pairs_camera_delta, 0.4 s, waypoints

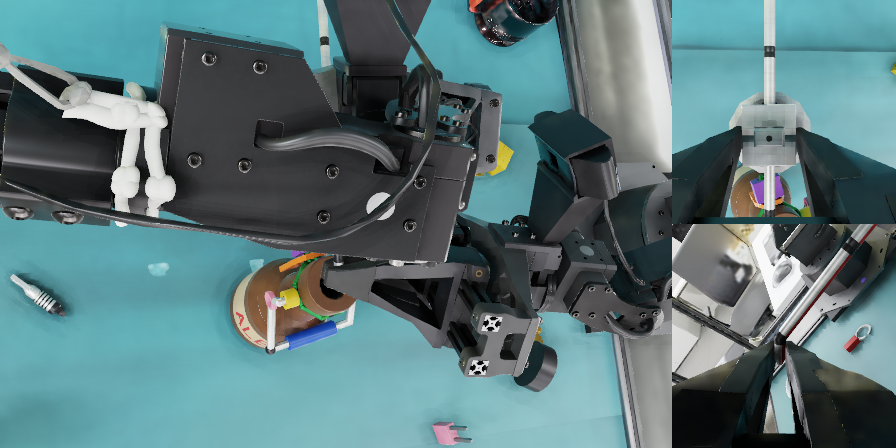R 4 30 481, -96 -10 -25, -18 -43 89, 3. L -3 -74 482, -14 -31 94, 99 -3 14, 28. Camera 696, 37 -21 -90

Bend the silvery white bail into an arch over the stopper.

R: position x=-4 y=-6 z=+23 rotation rx=+27.8 ry=-0.5 rz=+5.2 grip=-3 | L: position x=+0 y=+0 z=+0 grip=-28
